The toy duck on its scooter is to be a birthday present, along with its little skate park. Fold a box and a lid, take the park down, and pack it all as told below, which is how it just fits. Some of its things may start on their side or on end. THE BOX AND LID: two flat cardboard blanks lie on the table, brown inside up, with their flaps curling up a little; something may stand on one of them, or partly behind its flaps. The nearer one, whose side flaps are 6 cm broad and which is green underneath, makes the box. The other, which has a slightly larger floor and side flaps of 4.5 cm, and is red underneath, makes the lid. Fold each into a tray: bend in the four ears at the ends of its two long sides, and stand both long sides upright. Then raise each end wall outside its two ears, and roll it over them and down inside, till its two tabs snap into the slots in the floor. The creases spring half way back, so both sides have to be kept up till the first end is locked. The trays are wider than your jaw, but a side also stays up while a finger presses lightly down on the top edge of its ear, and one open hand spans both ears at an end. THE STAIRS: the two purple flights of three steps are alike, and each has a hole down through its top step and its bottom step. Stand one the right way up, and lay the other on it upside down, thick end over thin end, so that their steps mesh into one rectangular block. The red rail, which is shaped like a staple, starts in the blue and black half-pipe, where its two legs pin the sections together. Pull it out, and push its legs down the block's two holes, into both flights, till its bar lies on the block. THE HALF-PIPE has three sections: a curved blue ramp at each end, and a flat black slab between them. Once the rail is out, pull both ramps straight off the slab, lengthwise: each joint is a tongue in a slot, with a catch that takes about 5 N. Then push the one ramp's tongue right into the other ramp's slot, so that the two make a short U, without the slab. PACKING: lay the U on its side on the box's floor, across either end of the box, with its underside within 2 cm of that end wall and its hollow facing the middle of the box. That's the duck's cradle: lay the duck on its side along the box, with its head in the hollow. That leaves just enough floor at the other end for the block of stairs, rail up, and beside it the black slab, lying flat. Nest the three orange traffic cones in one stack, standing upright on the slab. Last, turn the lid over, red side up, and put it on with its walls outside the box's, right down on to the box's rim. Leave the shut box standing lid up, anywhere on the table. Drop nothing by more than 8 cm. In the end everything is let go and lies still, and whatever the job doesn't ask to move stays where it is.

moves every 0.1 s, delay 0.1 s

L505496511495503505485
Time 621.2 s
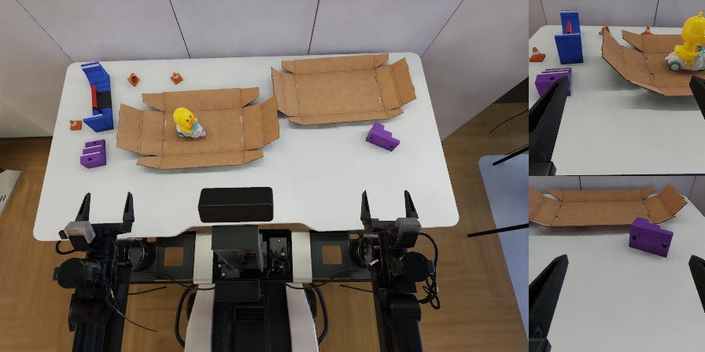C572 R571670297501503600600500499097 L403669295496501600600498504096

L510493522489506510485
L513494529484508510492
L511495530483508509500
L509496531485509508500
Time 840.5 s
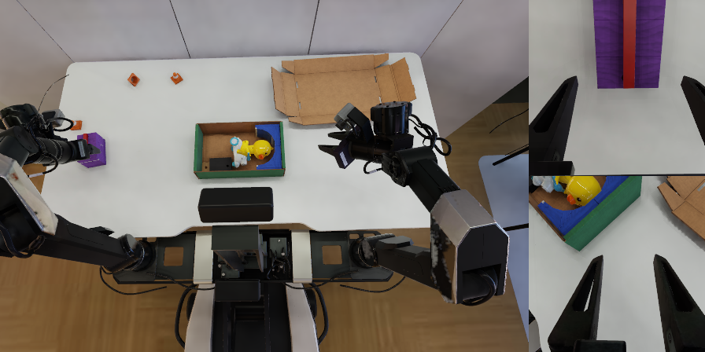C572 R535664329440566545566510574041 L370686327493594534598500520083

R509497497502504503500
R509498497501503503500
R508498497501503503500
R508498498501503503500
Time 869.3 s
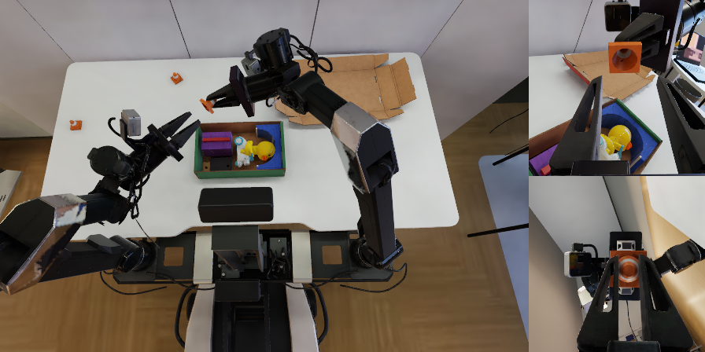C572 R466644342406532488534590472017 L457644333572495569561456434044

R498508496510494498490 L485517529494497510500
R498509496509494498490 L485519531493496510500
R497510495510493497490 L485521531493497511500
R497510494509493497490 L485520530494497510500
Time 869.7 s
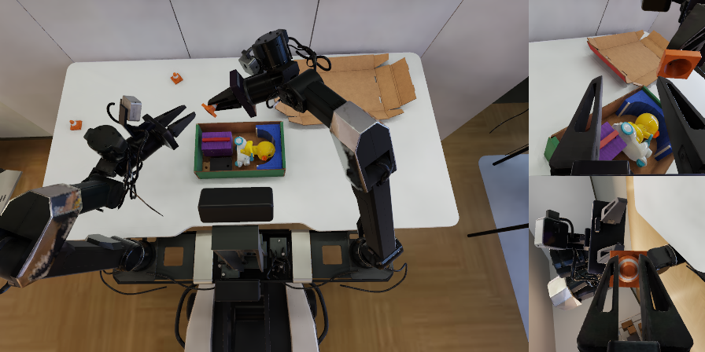C572 R466647341408536486537592489017 L451651343570510571568460439044

R496509494509492498490 L486521530493497510500
R497510495510492498490 L486522530493497511500
R497510495509493498490 L486521529493497510500
R497510494509493498490 L486521529493497509500
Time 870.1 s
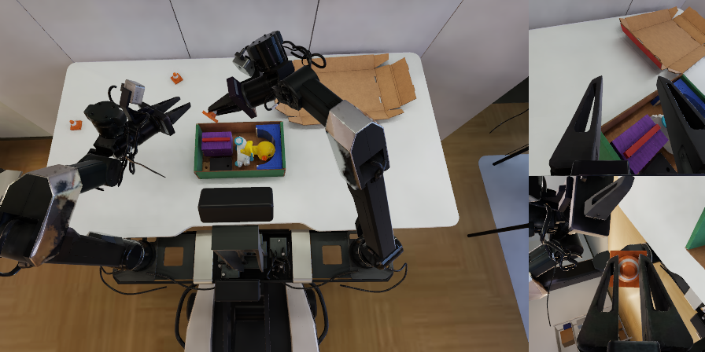C572 R466650339410540482540591507017 L445658353564526572576466444044

R496510494510493497490 L485522531493497510500
R496509495510493497490 L486522530493497510500
R497509495510493498490 L486522530493497510500
R497510495510493498490 L485523531493497511500
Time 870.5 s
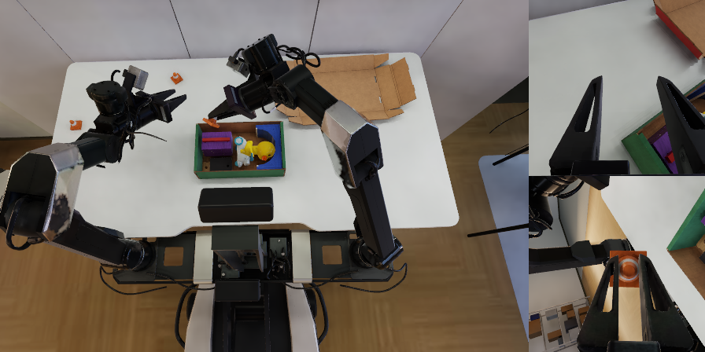C572 R466653338413546480541588525017 L440665364558540571582472449044

R497510495509493497490 L485523530493497510500
R497510494510493497490 L485523529493497510500
R497510494511493498490 L484524530492497511500
R497509494509493498490 L485523529493497510500
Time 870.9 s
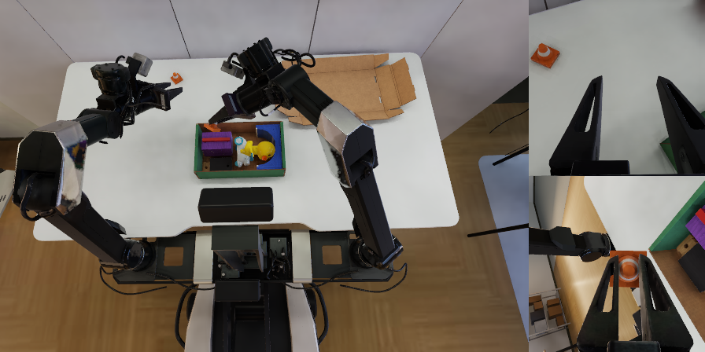C572 R465657336416551479539582542017 L434673374548554569587481454044

R498511494509493497490 L486524530493497510500
R497511495510493497490 L485525530493497511500
R497510494510493497490 L486524529493497510500
R497510494510493498490 L485524529493497510500
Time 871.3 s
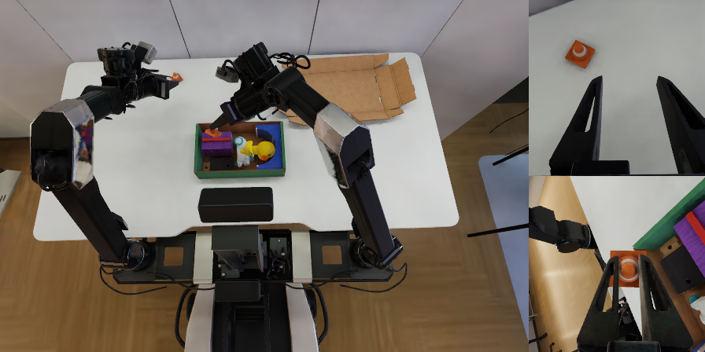C572 R465660335420556479537573557017 L427680385537566566591490459044

R497510494510493498490 L485525530493497511500
R498510493509493497490 L486525529493497510500
R498512492511491497490 L492518517495499506500
R498513492514490496490 L497511507498500502500
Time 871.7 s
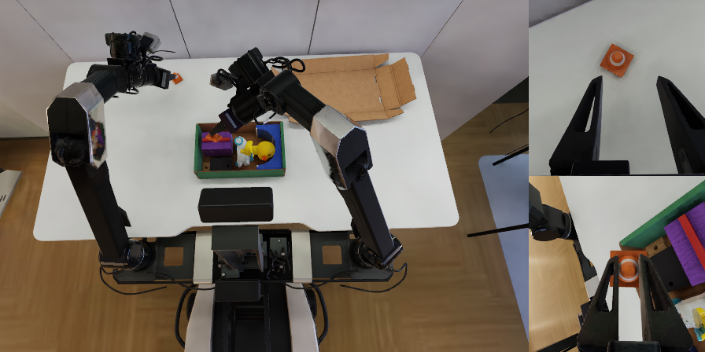C572 R465663333423561481532562572017 L422687395526575561593499463044

R497515491515490496490 L499506501
R497514490515490496490 L499502501
R498514491515489496490 L499502501
R498513491515489497490 L499502501
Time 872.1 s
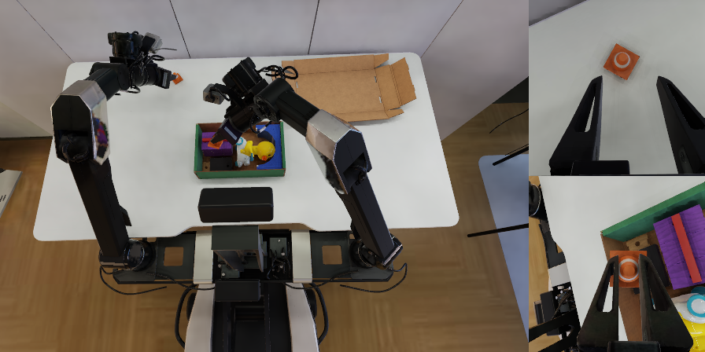C572 R464669331429569485523543587017 L422688396525576560593499462044

R497513491515490497490
R498514490515490496490
R498512490513490497490
R498511492511492497490
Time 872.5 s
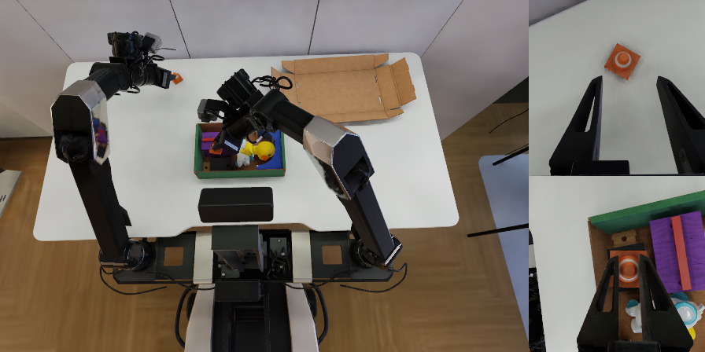C572 R464673328433574491510521597017 L421688396525576560593499463044

R499509493509493497490
R499505494505496499490
R499505495505496499490
R499507496508495498490
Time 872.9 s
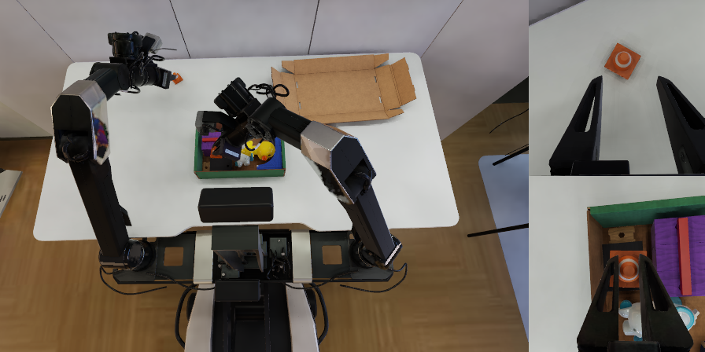C572 R464676327435576494503510599017 L421689396525576560593499463044

R498509494508494498490
R498508494507494498490
R499504496504497499490
R499502497
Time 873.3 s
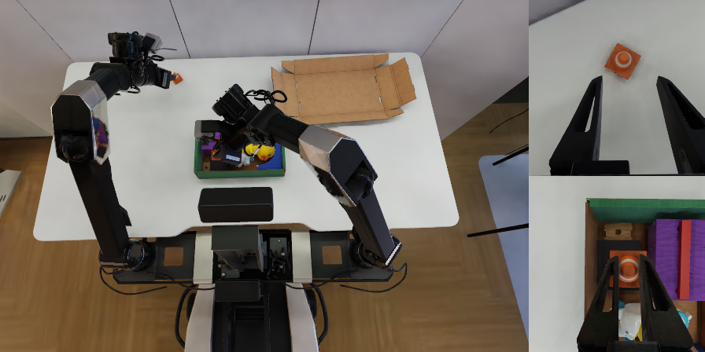C572 R463678326437578498496500600017 L421689396525576560593499463044

R500501498
R500501498
R499501498
R499501498
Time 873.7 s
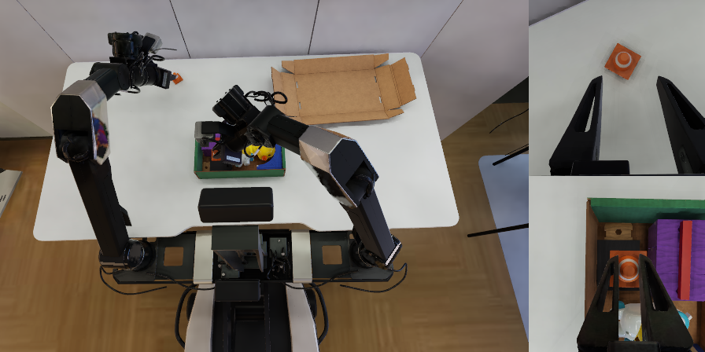C572 R463678326437577498496499600017 L421689396525576560593499463044

hold
hold
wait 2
R499507498
R499514497499501499490
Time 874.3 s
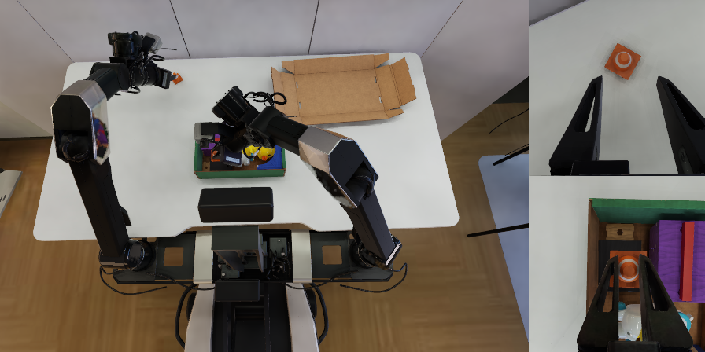C572 R463679325437577498496498600017 L421689396525576560593499463044

R500522497
R500524498
R501520499
R501518499
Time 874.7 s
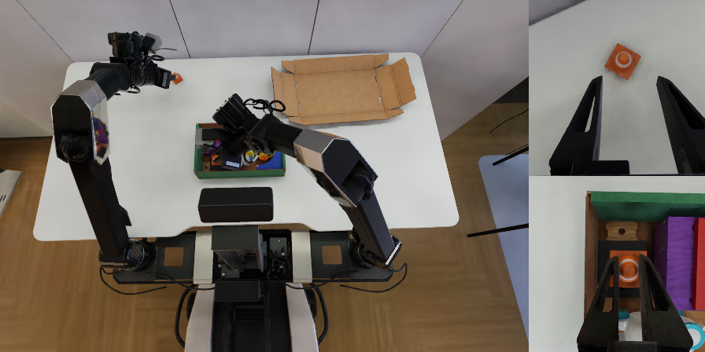C572 R463685324437578499496499600017 L421689396525576560593499463044

R500515500
R501514500
R501513499
R500510499
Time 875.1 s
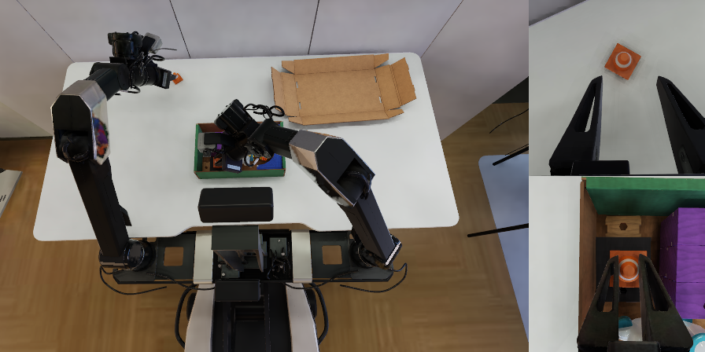C572 R463690324437578499496499600017 L421689396525576560593499463044

R500508500
R500508500
R501509500
R501509500
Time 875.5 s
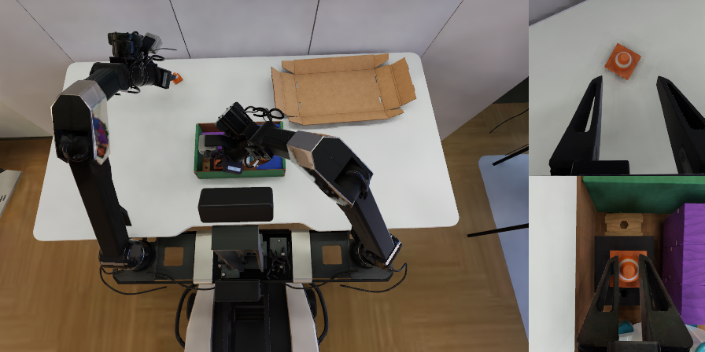C572 R463693324437578499496499600017 L421689396525576560593499463044

R501506500500500500514
R500503500500500500511
R500502500500500500507
hold
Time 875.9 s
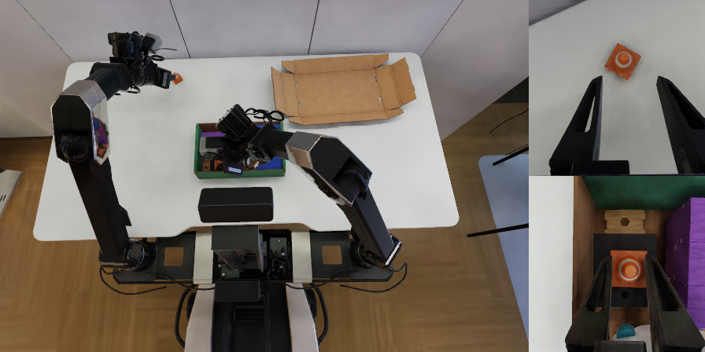C572 R463694324437578499496499600026 L421689396525576560593499463044

hold
hold
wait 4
L502507505
L503514510
